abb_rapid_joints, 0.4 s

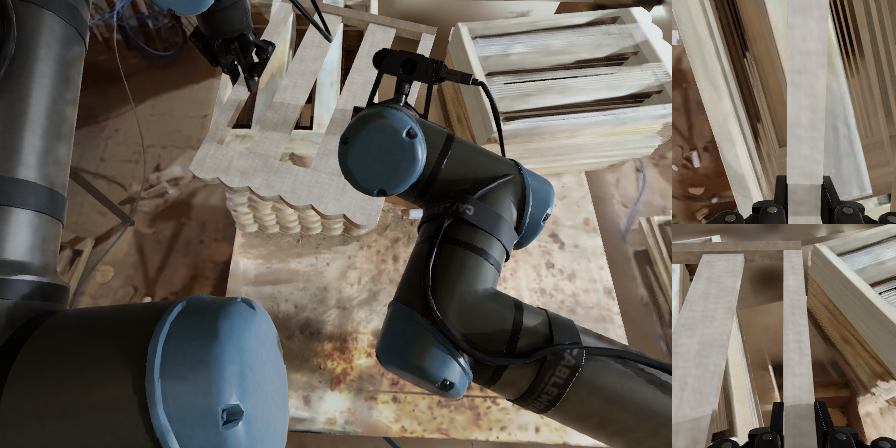R joints -23 -127 -53 -82 45 79, 598 137 345, 70 -20 -68, -27 -96 0, 23. L joints -83 -115 -58 -98 91 22, 675 401 343, 0 0 -100, -27 -96 0, 23. Camera 190 222 835, 41 2 -91, 4 -100 -1
T_ROB_R: MoveAbsJ [-22.9,-127.0,-52.6,-82.2,44.9,79.1], vmax, fine, tool0;
T_ROB_R: g_MoveTo 22.7;
T_ROB_L: MoveAbsJ [-83.2,-114.8,-57.8,-98.3,91.4,22.4], vmax, fine, tool0;
T_ROB_L: g_MoveTo 23.0;

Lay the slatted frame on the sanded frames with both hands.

T_ROB_R: MoveAbsJ [-24.4,-129.0,-50.3,-79.0,45.5,74.0], vmax, fine, tool0;
T_ROB_R: g_MoveTo 0.1;
T_ROB_L: MoveAbsJ [-82.8,-117.0,-54.6,-99.6,91.4,20.6], vmax, fine, tool0;
T_ROB_L: g_MoveTo 0.1;
